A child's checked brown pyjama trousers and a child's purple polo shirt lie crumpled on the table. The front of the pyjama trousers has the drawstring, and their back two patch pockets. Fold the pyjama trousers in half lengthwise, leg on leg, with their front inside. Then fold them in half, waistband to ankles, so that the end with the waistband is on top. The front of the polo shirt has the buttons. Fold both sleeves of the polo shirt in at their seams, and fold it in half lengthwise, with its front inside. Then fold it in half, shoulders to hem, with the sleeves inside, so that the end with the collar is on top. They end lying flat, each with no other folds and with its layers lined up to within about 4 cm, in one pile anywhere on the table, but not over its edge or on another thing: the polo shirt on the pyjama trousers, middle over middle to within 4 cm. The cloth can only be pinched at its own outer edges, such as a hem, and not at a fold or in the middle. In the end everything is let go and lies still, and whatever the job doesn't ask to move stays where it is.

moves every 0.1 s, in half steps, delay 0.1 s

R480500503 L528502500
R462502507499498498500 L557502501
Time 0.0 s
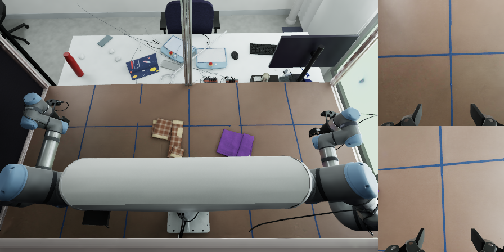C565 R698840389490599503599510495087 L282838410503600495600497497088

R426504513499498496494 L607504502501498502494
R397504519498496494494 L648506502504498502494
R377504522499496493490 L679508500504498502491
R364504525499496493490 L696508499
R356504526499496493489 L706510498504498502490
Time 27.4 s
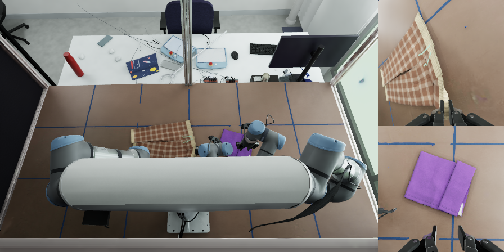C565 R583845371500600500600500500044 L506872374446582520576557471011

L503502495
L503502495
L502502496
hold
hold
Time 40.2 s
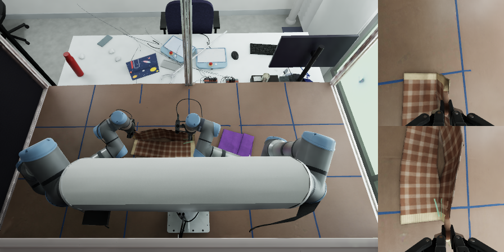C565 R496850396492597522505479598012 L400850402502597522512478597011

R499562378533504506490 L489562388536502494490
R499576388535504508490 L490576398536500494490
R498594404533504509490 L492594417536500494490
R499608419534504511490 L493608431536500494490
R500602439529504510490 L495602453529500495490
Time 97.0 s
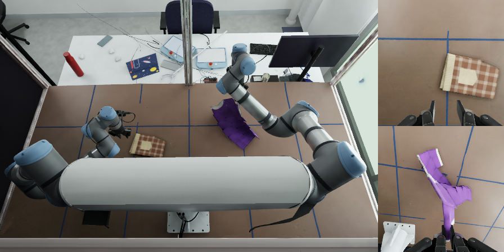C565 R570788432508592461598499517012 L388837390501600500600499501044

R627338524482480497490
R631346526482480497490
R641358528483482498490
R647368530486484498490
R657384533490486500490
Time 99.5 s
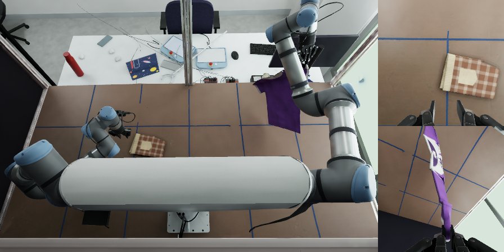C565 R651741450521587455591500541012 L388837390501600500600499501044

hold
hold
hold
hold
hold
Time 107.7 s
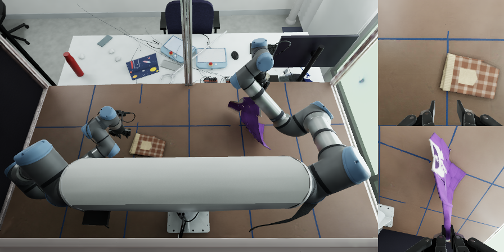C565 R592782424516591461595497532012 L388837390501600500600499501044

R380596443511510504490
R380594443510510502490
R378594444511510501490
R378594444511512501490
R378596444512512503490
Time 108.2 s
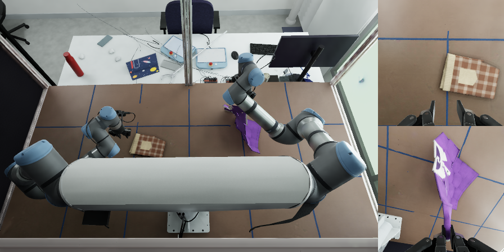C565 R574796416513593466596497527012 L388837390501600500600499501044

R381598444512512503490
R381598444514514504490
R382602446517516505490
R385604446519518505490
R386606448521522504490
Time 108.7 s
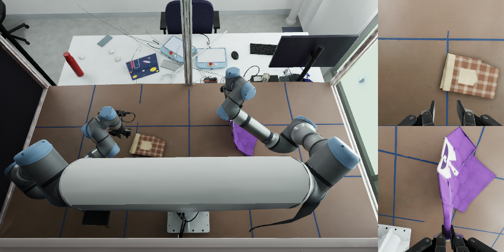C565 R557811408509596472598496520012 L388837390501600500600499501044

R389608448524522504490
R389608448524524504490
R389610448525524506490
R390610450525524506490
R390610450525524506490
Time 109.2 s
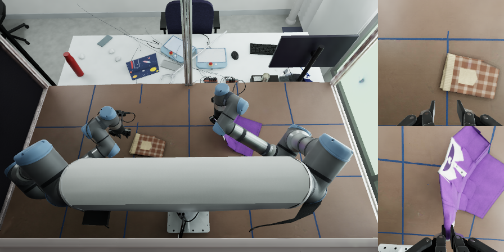C565 R540828400505598483600496507012 L388837390501600500600499501044

R390610450525524506490
R389608451525524506490
R393612453522522505490
R398614453521522504490
R407614457515516503490
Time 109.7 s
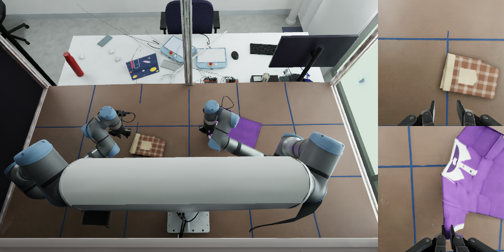C565 R524844393501600496600499495012 L388837390501600500600499501044

R413614459510510502490
R422614463504506502490
R426614465
R427612466
R431612468
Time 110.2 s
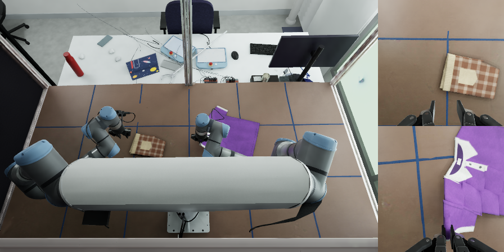C565 R512861388500600499600500490012 L388837390501600500600499501044

R434608469
R437604469
R437594469
R435586470
R442568472
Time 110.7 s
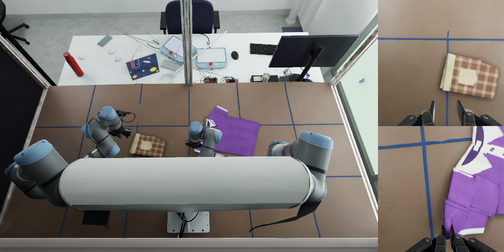C565 R502877383500600499600500490012 L388837390501600500600499501044

R447552476
R462532482
R476518489
R485510494
R492504496
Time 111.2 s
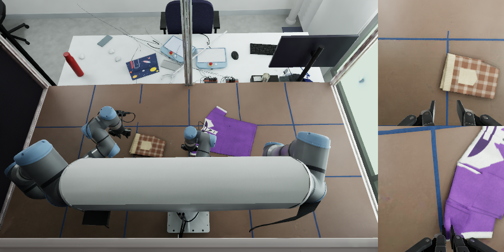C565 R497883381500600499600500490012 L388837390501600500600499501044

R495502497
R496500498
hold
hold
hold
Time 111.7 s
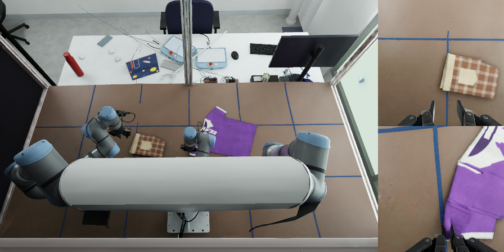C565 R496884380500600499600500490012 L388837390501600500600499501044

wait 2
R501500502500500500523
R501500502500500500523
R501500502500500500523
R501500502500500500523
R501500502500500500522
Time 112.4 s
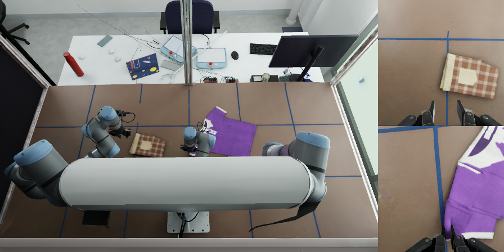C565 R496884380500600499600500490029 L388837390501600500600499501044

R501500502502500499506
hold
hold
hold
hold
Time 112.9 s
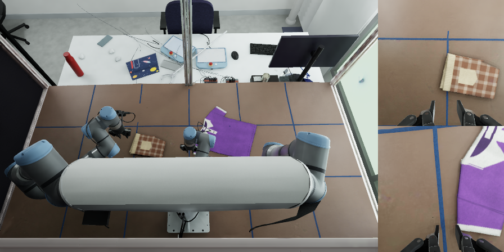C565 R496884381501600500600499490035 L388837390501600500600499501044

hold
R497498497
R497498497
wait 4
R500484500
R500466500
R512430503
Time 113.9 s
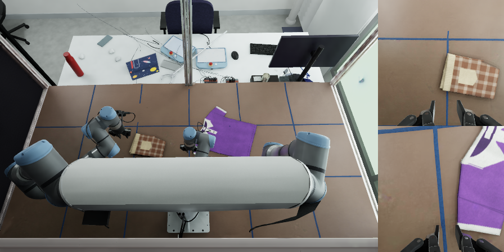C565 R496883380501600500600499490035 L388837390501600500600499501044

R526396507
R548368512500500500505
R568352515500500500505
R588352517500500500509
R603356520500500500509
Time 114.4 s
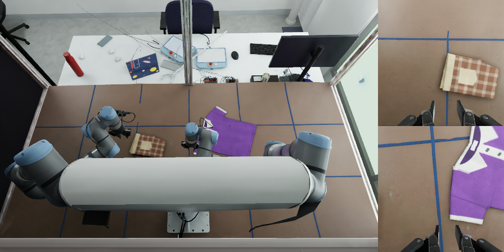C565 R501865381500600500600500491037 L388837390501600500600499501044

R621376523500500500507
R638394525
R656418528
R670434530
R680448532
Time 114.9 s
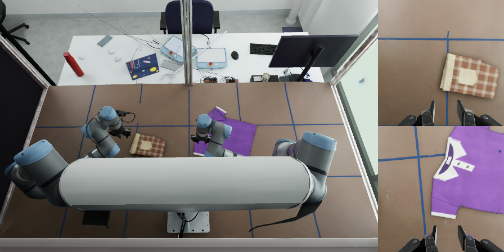C565 R520849384500600500600500491044 L388837390501600500600499501044

R686456533
R665464529
R641472525
R596480518
R561488512
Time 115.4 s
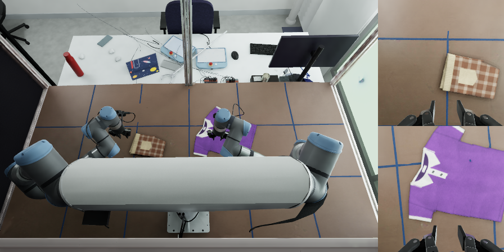C565 R544843388500600499600500491044 L388837390501600500600499501044

R535494508
R519496505
R511498504
R508498504
R505500503
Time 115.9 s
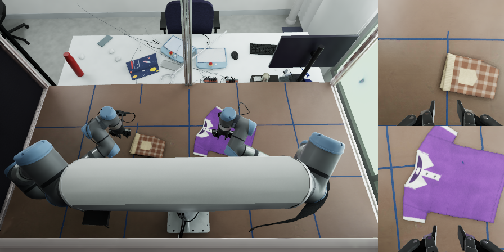C565 R548842389500600500600500491044 L388837390501600500600499501044

hold
hold
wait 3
R485512494500484500500
R471524490500468500500
R445548480500440500500
